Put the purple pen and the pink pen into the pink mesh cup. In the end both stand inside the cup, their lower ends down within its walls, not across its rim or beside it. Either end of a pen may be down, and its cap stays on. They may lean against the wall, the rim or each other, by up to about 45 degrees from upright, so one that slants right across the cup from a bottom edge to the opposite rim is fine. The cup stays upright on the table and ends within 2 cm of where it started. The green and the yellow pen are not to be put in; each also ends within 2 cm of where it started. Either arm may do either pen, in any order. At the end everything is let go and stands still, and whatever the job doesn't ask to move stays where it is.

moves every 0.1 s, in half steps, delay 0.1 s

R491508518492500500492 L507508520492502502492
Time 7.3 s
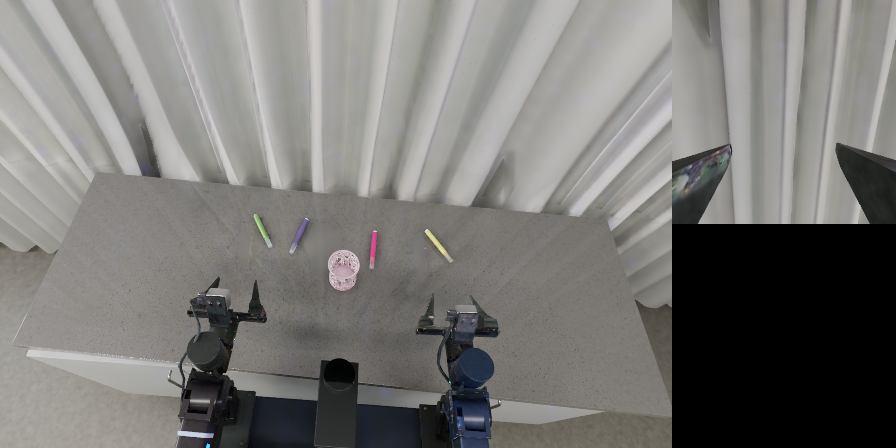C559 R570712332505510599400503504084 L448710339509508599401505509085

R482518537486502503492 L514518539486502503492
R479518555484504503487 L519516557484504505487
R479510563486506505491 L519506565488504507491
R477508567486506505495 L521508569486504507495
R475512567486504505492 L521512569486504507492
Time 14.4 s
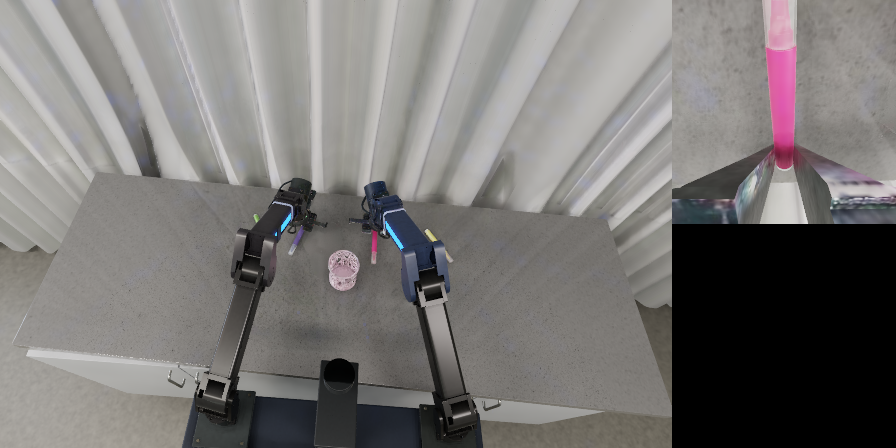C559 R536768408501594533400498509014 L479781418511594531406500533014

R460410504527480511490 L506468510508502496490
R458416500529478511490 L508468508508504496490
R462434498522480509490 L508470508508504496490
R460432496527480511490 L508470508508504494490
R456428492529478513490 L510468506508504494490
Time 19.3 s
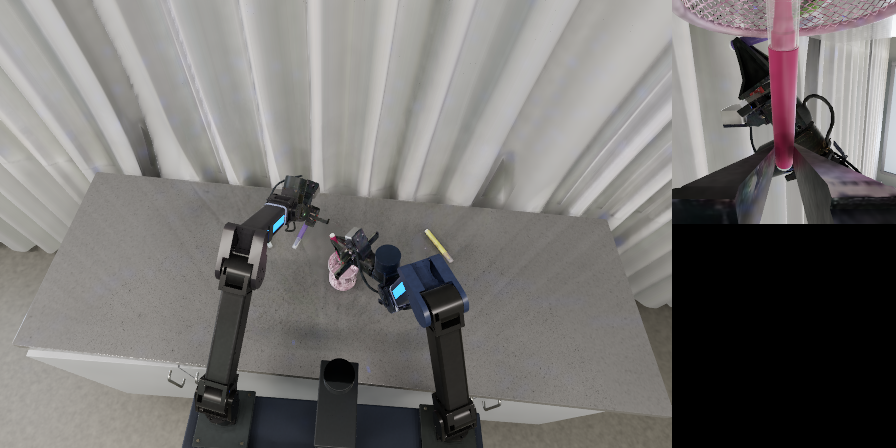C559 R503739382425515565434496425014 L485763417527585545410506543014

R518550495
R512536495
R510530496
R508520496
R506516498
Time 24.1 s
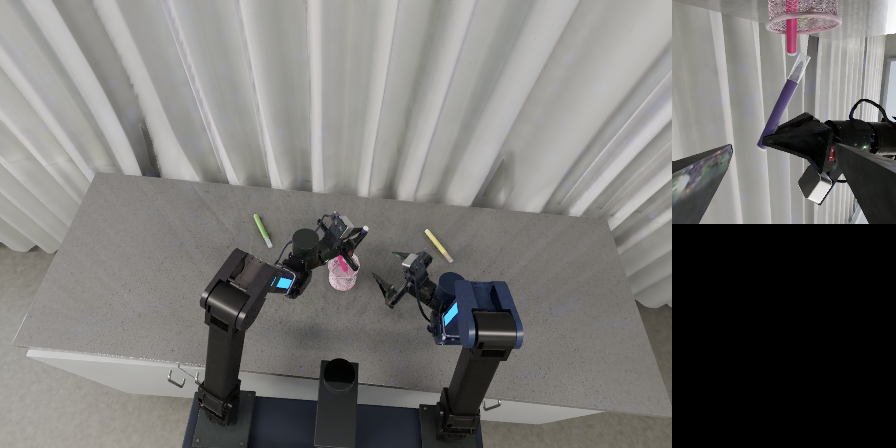C559 R535730361425514565434496425083 L523725380582515556444502583014

L492568494
L492564494
L494552490
L494540490
L496534490
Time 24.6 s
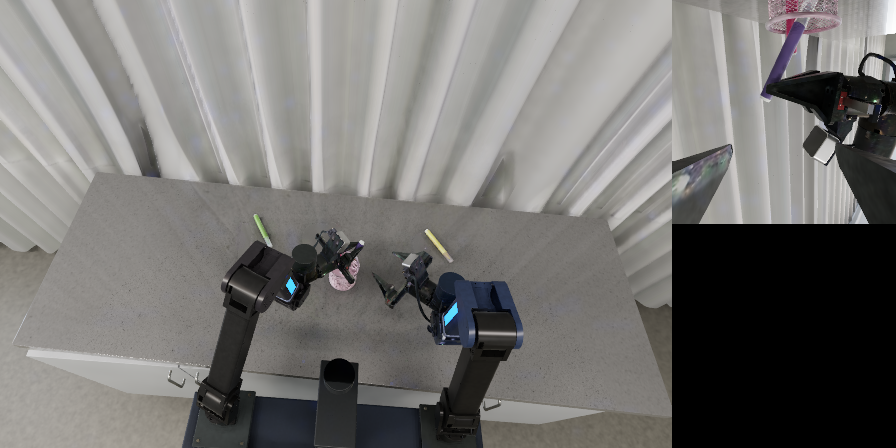C559 R535730361425514565434496425083 L521741378582515555444502583014

L496528492
L496522494
L496516494
L496514494
L496514494
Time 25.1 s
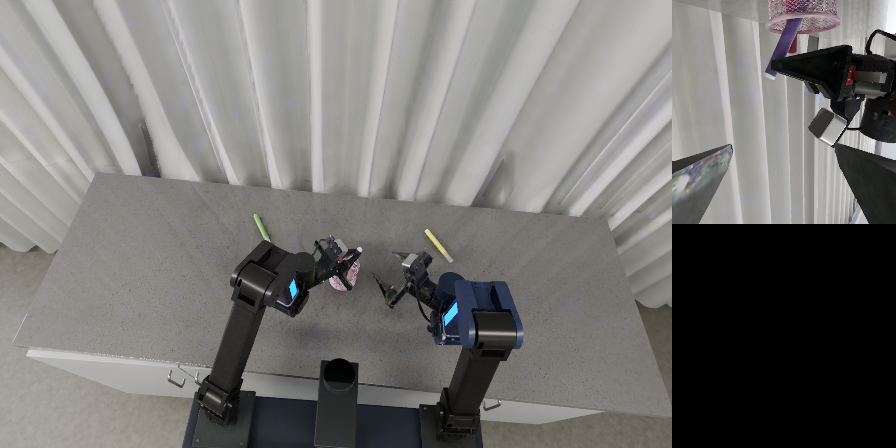C559 R535730361425514565434496425083 L521747376582515555444502583014

L498514494
L498514494
L498512496
L498508496
hold
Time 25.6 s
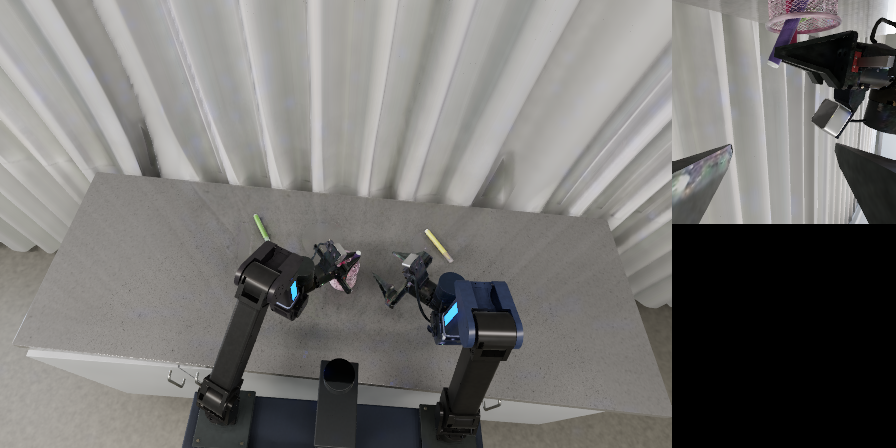C559 R535730361425514565434496425083 L520750375582514555444502583014

hold
hold
hold
hold
hold
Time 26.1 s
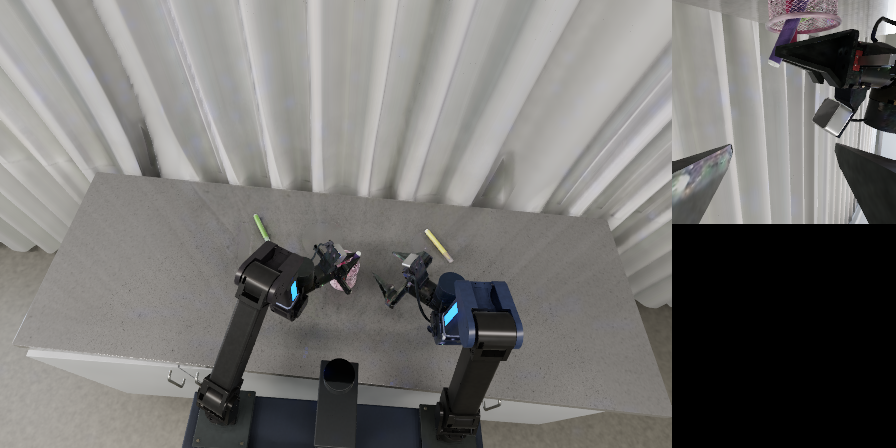C559 R535730361425514565434496425083 L520750375582514555444501583014

L500500502502500500521
L500500502500500500521
L490494496500500500517
L481490489
L465482482500500500507
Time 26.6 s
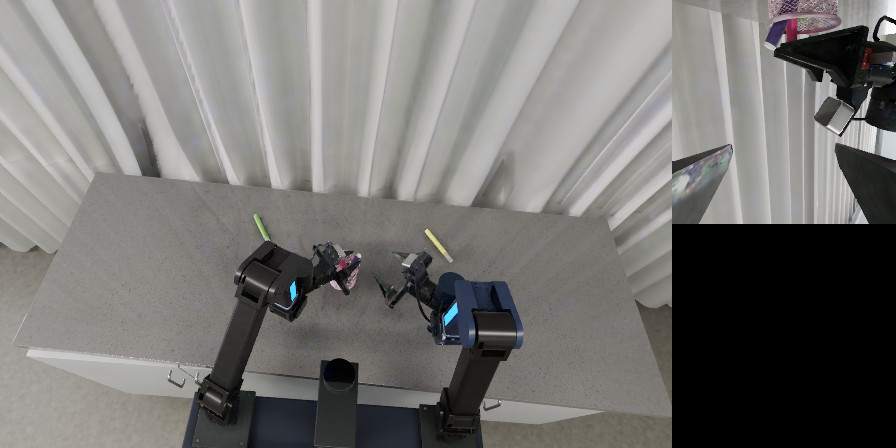C559 R535730361425514565434496425083 L519751374582515555444501583034

L457474476502500500507
L447464474504500498519
L443460473504500498516
L455466478504500500509
L449460474502502500515
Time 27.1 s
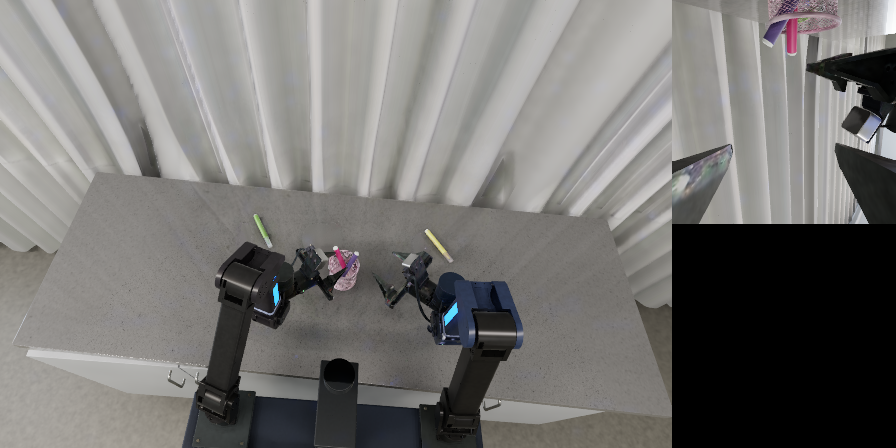C559 R535730361425514565434496425083 L507745369582515556443501582055

L435450469500502500515
L429444469500500500523
L438450469500502500516
L457462474498502500508
L469470481
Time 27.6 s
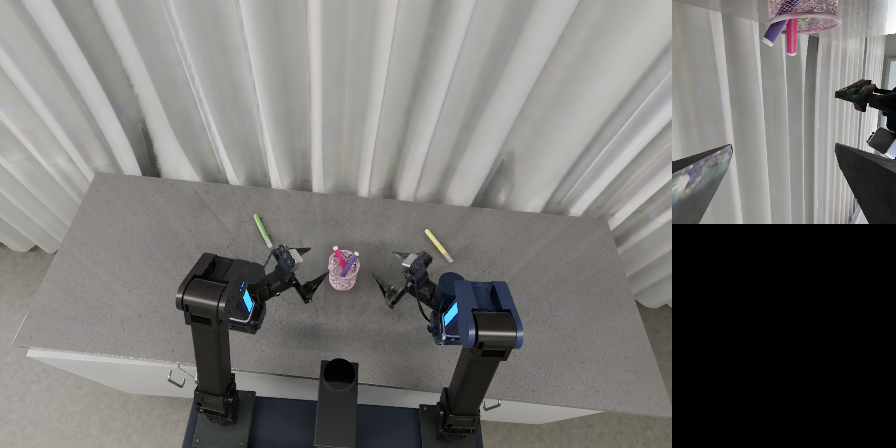C559 R535730361425514565434496425083 L492733362582513556443500582083

L485484489
L496496494
hold
hold
hold
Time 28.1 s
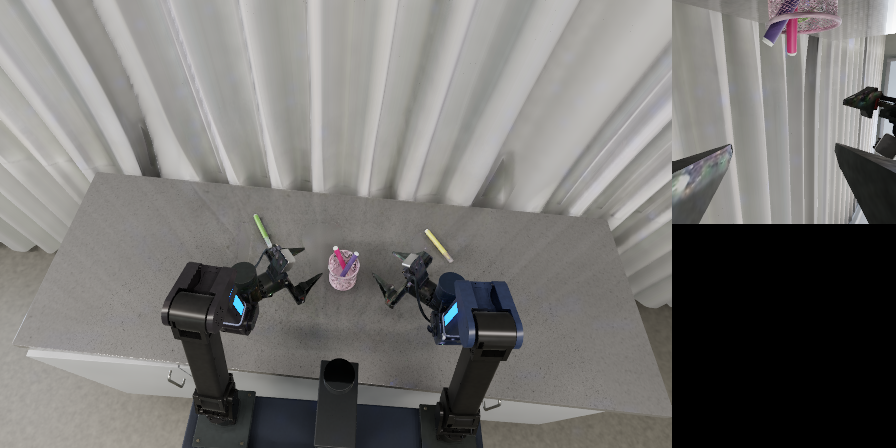C559 R535730361425514565434496425083 L489730361582514556444501583084

hold
hold
hold
hold
hold
hold
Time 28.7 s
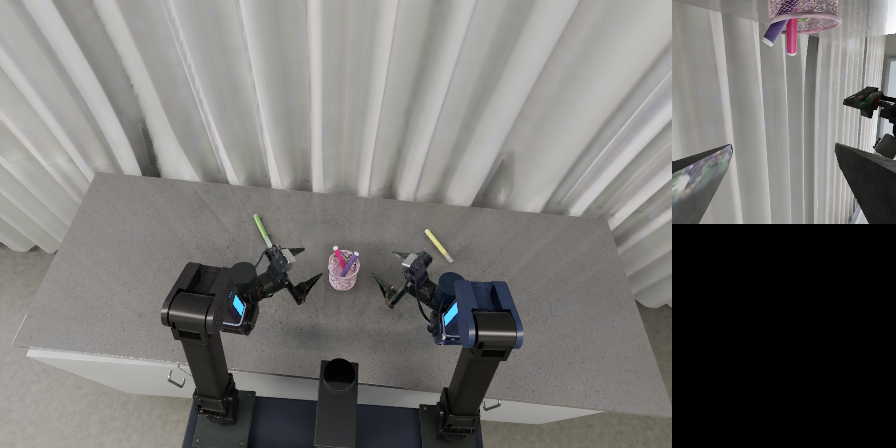C559 R535730361425514565434496425083 L489730361582514556444501583084

hold
hold
hold
hold
